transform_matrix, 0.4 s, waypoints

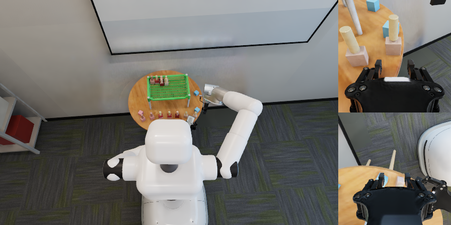R 493 -248 107, 0 0 -100, -98 22 -1, 38. L 441 -165 22, 80 -40 -45, -44 -90 0, 43. Camera -194 -13 1340, 48 1 -88, -1 -100 -2
right matrix: -0.220 -0.975 0.005 0.493 -0.975 0.220 -0.002 -0.248 0.001 -0.005 -1.000 0.107; gripper: 0.038
left matrix: 0.401 -0.443 0.802 0.441 -0.195 -0.896 -0.398 -0.165 0.895 0.004 -0.446 0.022; gripper: 0.043

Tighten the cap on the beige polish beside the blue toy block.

right matrix: -0.222 -0.975 0.005 0.493 -0.975 0.222 0.001 -0.224 -0.002 -0.004 -1.000 0.109; gripper: 0.028
left matrix: 0.395 -0.442 0.805 0.451 -0.193 -0.897 -0.398 -0.169 0.898 0.002 -0.440 0.021; gripper: 0.035
